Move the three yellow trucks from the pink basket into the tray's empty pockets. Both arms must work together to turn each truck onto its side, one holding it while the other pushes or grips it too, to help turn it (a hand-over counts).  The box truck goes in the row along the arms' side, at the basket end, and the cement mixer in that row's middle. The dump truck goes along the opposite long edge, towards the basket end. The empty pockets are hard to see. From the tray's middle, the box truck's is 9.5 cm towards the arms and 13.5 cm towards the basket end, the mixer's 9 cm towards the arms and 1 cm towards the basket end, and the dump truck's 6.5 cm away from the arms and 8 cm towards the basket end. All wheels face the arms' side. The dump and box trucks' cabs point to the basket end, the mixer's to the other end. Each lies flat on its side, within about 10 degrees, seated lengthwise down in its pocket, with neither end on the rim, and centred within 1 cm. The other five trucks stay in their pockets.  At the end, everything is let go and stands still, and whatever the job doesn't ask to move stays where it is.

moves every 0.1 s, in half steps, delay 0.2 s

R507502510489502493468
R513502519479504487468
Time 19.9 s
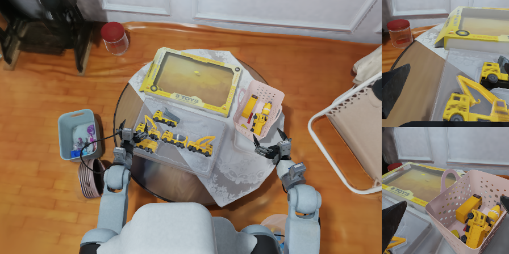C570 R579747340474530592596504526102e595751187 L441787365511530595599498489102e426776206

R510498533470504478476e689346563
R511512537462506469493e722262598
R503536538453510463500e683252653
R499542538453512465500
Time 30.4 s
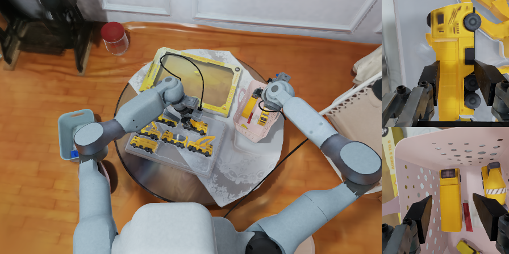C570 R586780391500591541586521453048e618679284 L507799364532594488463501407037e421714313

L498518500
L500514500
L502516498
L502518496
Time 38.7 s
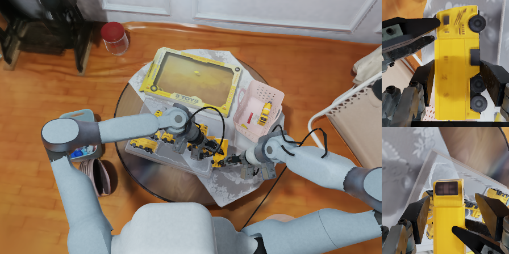C570 R537768310445583505418447480054e612640259 L532771324559579483429561535049e406688310

R583486588519534459494 L474498504481452521490
R577498591514530465494 L460508503472436528490
R576508603508528467500 L450522506470430528490
R574512605504526470500 L448534502468430526490
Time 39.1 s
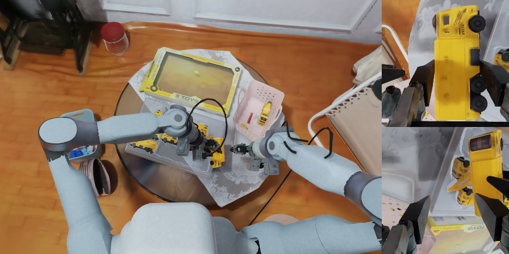C570 R552764328471592527404471497049e602629257 L527772324552585490415552499049e406684310

R574518609500526470500 L444548502464430525490
R572522609496526468500e445518598 L444556506461428521490e482542495
R572530609492528467500e436530611 L444568508461426517490e473560492
R568534607489528465500 L452570505461424513490
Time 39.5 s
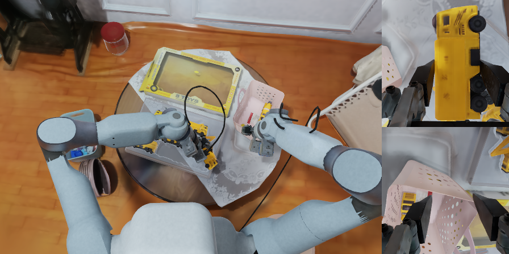C570 R565768348497596529402492516048e590629274 L516780323540591490422529445049e404686309

R563540596487528463500 L462568507467432508490
R558542584485528465500 L471566508470438506490
R540536555488520473500e458568579 L481552509480456503490
R527526536491514481500e488556551 L489538509490474503490
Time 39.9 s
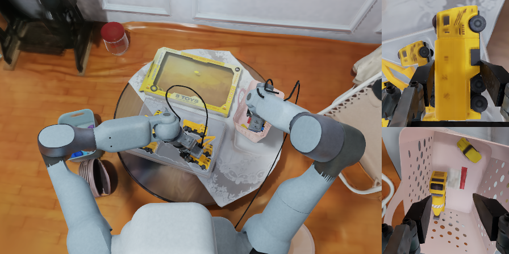C570 R577776366525595517408518536048e577637293 L508793321540590485457504410049e400697307

R509516515495506492500 L495518510498488500490
R505506510 L495506508
R502498502 L495500510
L497500508
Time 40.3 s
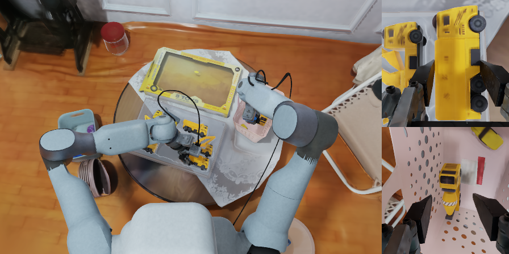C570 R580780370534593512412526540048e572645302 L507798321542590485467499405049e398703305

L499502508
L499502508
L496502506
L498500504
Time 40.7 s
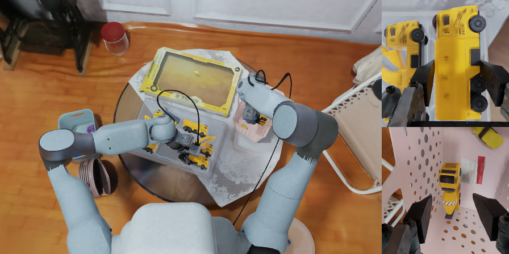C570 R580780370534593512412527540048e572645302 L507798322542590486468500405049e398703305

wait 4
L500506500
L500510500498498498490
L500516500
L500518498e506492506
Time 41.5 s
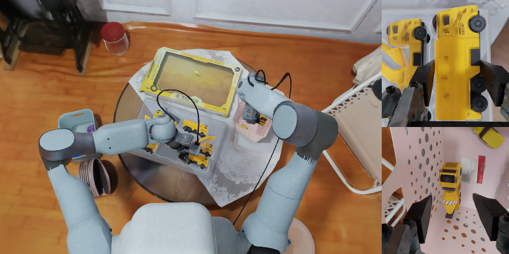C570 R580780371534593512412527540048e572645302 L507798323542590486468500405049e398702305

L498516500e509486507
L498514500
L500516500
L502516498
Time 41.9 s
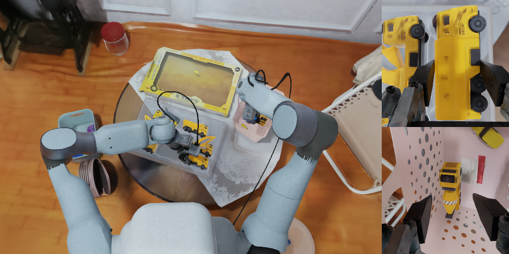C570 R580780371534593512412527540048e572645302 L507801323542589486469500405049e399702306

L500518498
L500516500e511492507
L502514498e511486507
L498510500
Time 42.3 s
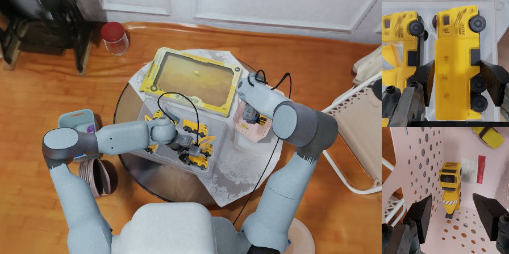C570 R580780371534593512412527540048e572645302 L507804322543589486469500405049e400702306

L498508500
L500504500
hold
hold
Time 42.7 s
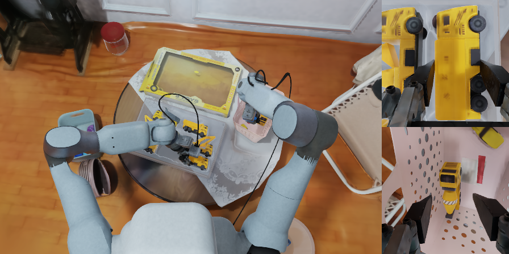C570 R580780371534593512412527540048e572645302 L507806322542590486469500405049e401701307

hold
R506516502 L500500498500502500514
R510530501 L500500500500502500509
R518560503498502502500 L500496500500500502506
R527578506e532564528 L498490500
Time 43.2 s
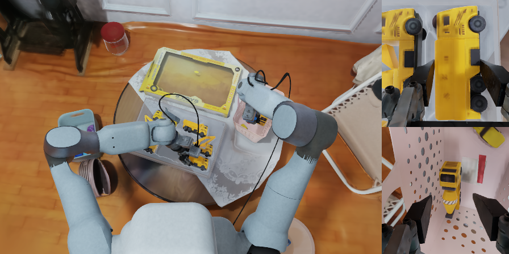C570 R581782371534593512412527540048e573648303 L507806322542589486468500405057e401701307

R532584506e534570528 L502470500
R527582506 L502452500e496458500
R519564507 L502440504e494450498
R518550505 L498438502
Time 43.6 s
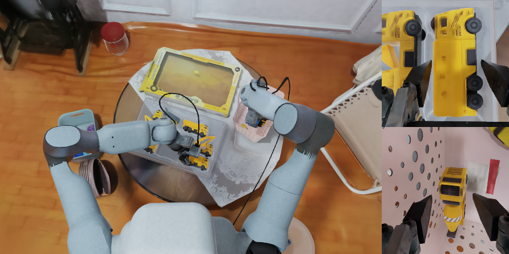C570 R586797372534593512412527540048e577657308 L508801322542590485469499405057e401698307

R510528503500502500476 L498452498
R506514502500502500476 L500464502
R502502502500500500482 L500482500
R500500502500500500487 L500492500e504474502
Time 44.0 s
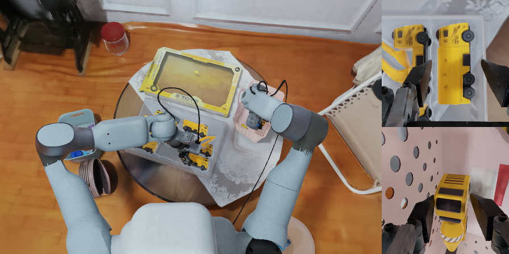C570 R589803373534593511413527540038e577663310 L507792322541590486469499405057e400691307

R500488502500500502487e514496493 Le506472502
R500476502500500502487e517488489
R496434500
R488400499502502500490
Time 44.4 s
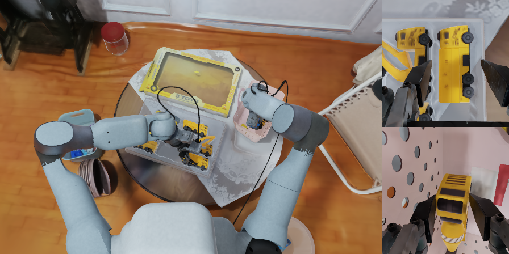C570 R589801373534594511412527540038e578660308 L507791323542590486469500405057e401688307

R474376496506514498490 Le506478502
R463374489506526496490 Le508474501
R444382480508550493490
R434390475512570493490e473460484
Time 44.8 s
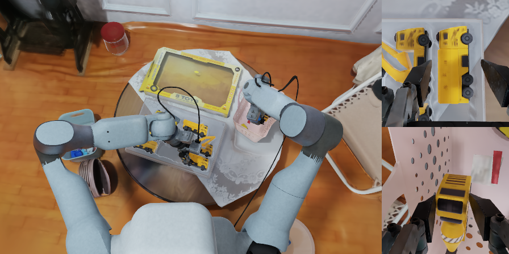C570 R585780371537593509418528550038e578650303 L507791322542590486469500405057e401687308

R419412464508580501490e483480491
R409428458505584510490
R404450455497584518490 L500490502506510500510e512466501
R400464451492584529490 L500480502512522499510e516454503
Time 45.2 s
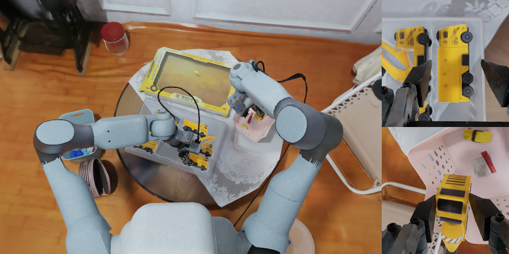C570 R571762363537592490459526588038e574643300 L507791322542590486469500405057e402684308

R400482445485580537490 L494456504524542500507
R400494443479576544490 L492438505532558500500
R401508441473572548490 L494422504538564495500
R406516443468570552490e570544493 L494420504538564493500
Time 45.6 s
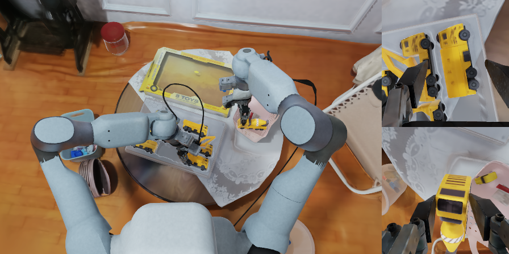C570 R551757352500595468507532594038e580646299 L507783323539591488443514419065e403675307

R410524444464566555490e568554495 L492420503537562491500e468462468
R422530445460564551490 L492422507537562489500e458476467
R428532451458564551490 L500428504535562483500
R429530455458564551490 L502436504535562481500
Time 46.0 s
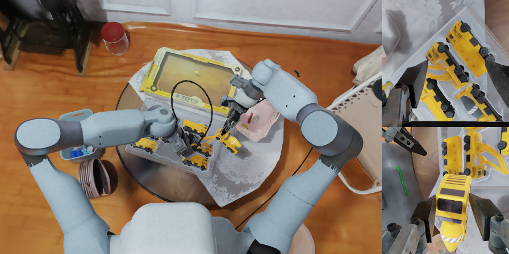C570 R533761342447575460532561572038e595656297 L505768325541591495416535460065e399666302

R439526462461560545490e564568473 L502454502529554482500
R450522468463556539490e550554472 L504468500521546484500
R470516476474540526490 L508486499513530489500
R485512481481526515490 L510498501507518491500e490526503
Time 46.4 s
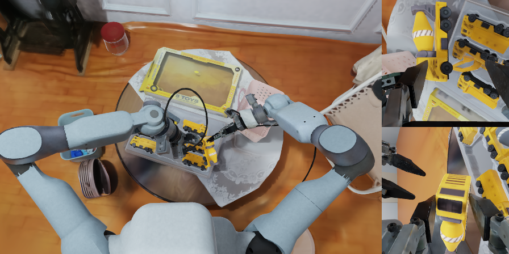C570 R521766335412542476532587537038e608669292 L506758326550587496413550505065e393666297

R489502493493512509490e502504498 L506502500502508496500e494520502
R496500496e494494504
hold
R498496502
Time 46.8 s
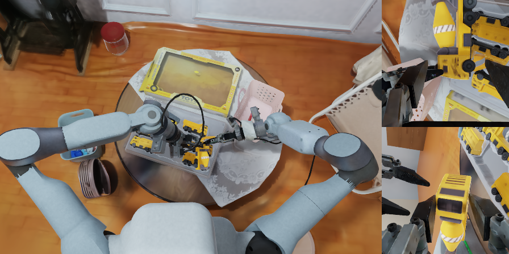C570 R519769332408534483529592527038e612673290 L508758326552585495416552513065e391669297

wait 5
L514520497
L526540496496502500500
L529548492
L522544496
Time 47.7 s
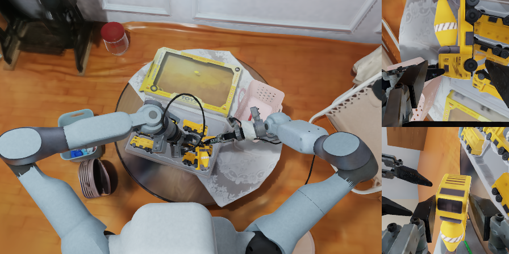C570 R519768333407534483529592527038e612673290 L510761326553585493416553513065e392670298

L512526497500500500469
L504512498500500500469
L500504502500500500477
L502500500500500500488
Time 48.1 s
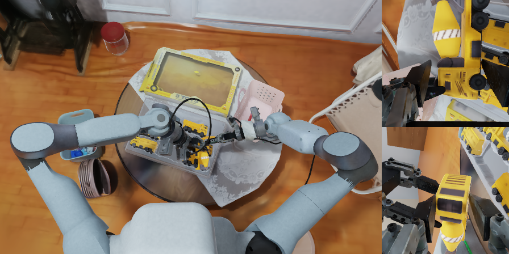C570 R519768333407534483529592527038e612673290 L513767325552585493416553513047e396673302

L502500500500500500488
L502500500500500500488
R500500500500500500517
R502500500500500500517
R508496501500500500514
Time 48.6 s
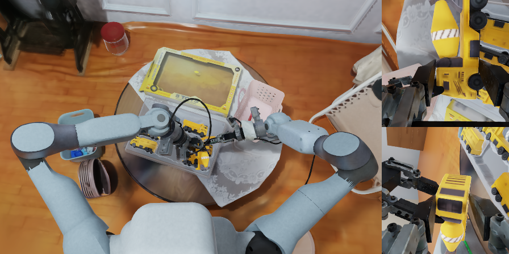C570 R519768333407534483529592527040e611673290 L513767325552585492416553513047e396673302

R516496503e488482507
R547488509e494476498
R573484513
R574464519500502496536 L482500505496484506490
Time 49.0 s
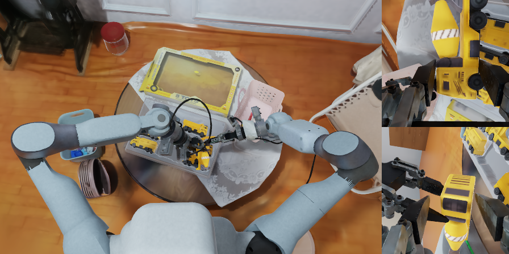C570 R522766332407533482527592527054e611670290 L513767325552585492416553513047e396672302

R559446516500502498536 L467498508493468511490
R547442515502502498526 L435516515483446519490
R543452511502502498509 L409534521474428524490
R531468508e495472490 L396556526470424524490
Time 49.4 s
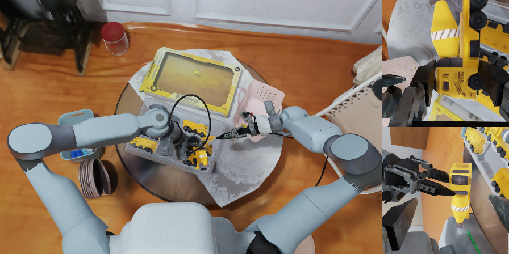C570 R534756335407533483528592526088e613665286 L507768327547588498412547489047e394672300

R521480507e488476501 L396568528470426522490e469536488
R512496503 L400580525465424521490e471554494
R508502503 L409586523463422515490
R506504502 L427582521467428510490
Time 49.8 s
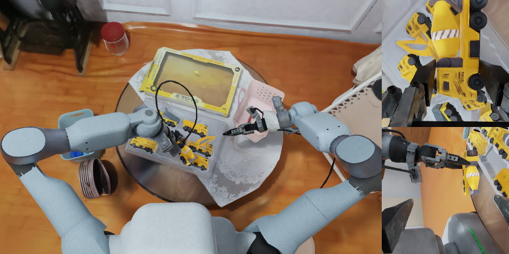C570 R537751336407534483528592526090e613661283 L486781331532595499428524434047e390675298

R504504502 L435582519469432510490
R504504500e487490509 L461562511478452506490
R504504500e485488511 L476546508486470503490
R504504500 L490522501494486500490
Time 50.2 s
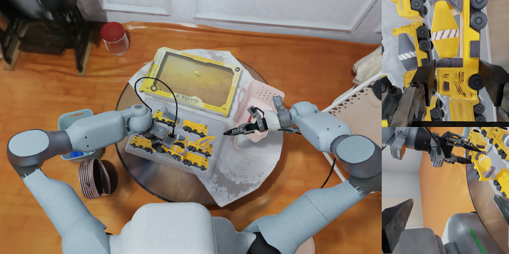C570 R538751336407533483528592527090e612661283 L474795334528596493465503407047e387684298

L496508500
hold
hold
hold
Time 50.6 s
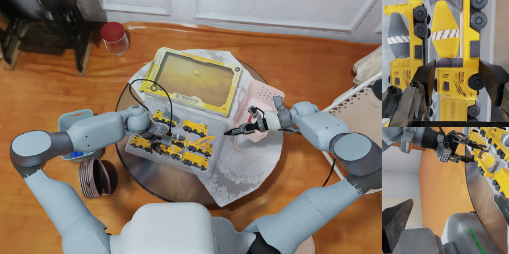C570 R538752336407534483529592527090e611660284 L473798335528596492470501404047e387686298

hold
hold
hold
hold
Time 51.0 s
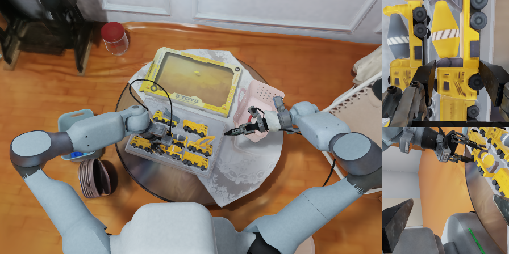C570 R538752336407534483529592526090e611660285 L473798334528596492470501404047e387687298

L500506502
L500510502500502500490
L500514502
L500516500
L500518500
L500518500
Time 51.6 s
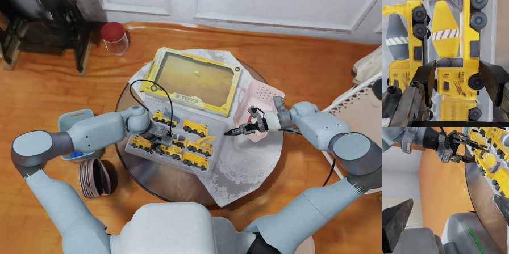C570 R538752336407534483529592526090e611660285 L473800334529596492470501405047e387688298

L500518500
L498518500
L498518500
L498516500
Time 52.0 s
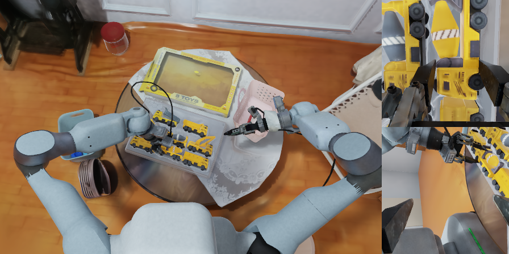C570 R538752336407534483529592526090e611660285 L473803334529595492470501405047e388689299

L500514500
L500512500
L500508500
L498504500
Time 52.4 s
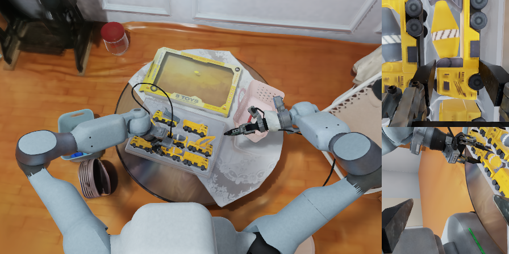C570 R538752336407534483529592526090e611660285 L473805334528596492470501405047e388690299

hold
hold
L498500502500500502514
L498500502500500502509
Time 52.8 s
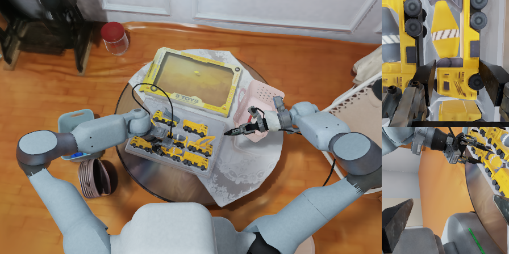C570 R538752336407534483529592526090e611660285 L473805334528596492470501405047e388691299

L500496502500500500507
L500492500
L500468500
L500446500
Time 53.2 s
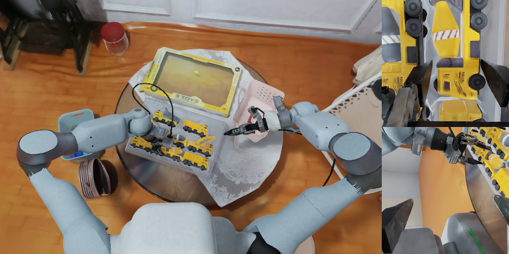C570 R538752336407534483529592526090e611660285 L473805335528596492470501405055e388689299

L494416504502500500520
L486398507502500500520
L485412511502500500524
L485434511502500500514
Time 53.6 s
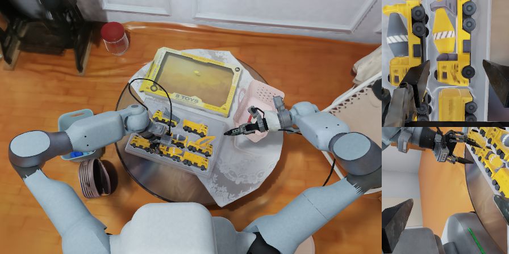C570 R538752336407534483529592526090e611660285 L471791334527596491470500405072e386684296

L490468505500500500508
L498486502
hold
hold
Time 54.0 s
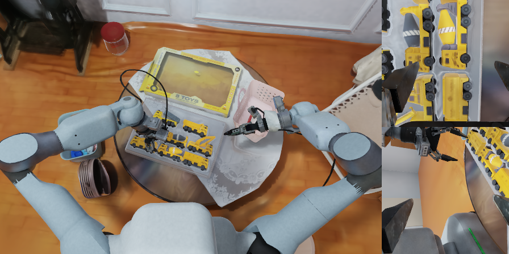C570 R538752336407534483529592526090e611660285 L469783336527596492470501405085e383679293

hold
hold
hold
hold
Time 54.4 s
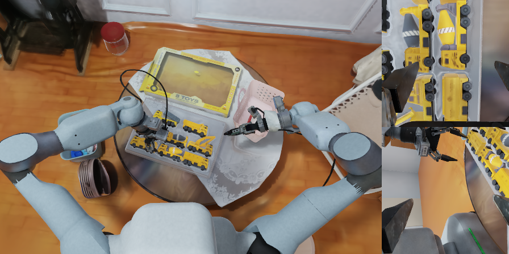C570 R538752336407534483529592526090e611660285 L469783336527596492470501405085e383679293

hold
hold
hold
hold
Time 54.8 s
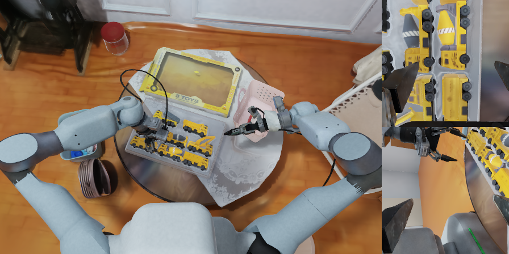C570 R538752336407534483529592526090e611660285 L469783336528596492470501405085e383679293

hold
hold
hold
hold
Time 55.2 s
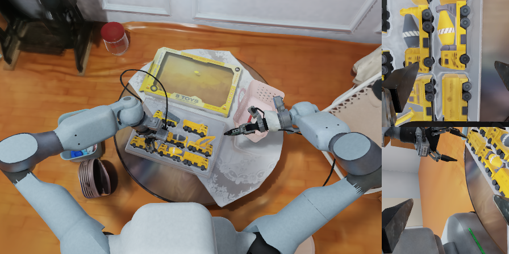C570 R538752336407534483529592526090e611660285 L469783336528596492470501405085e383679293

done
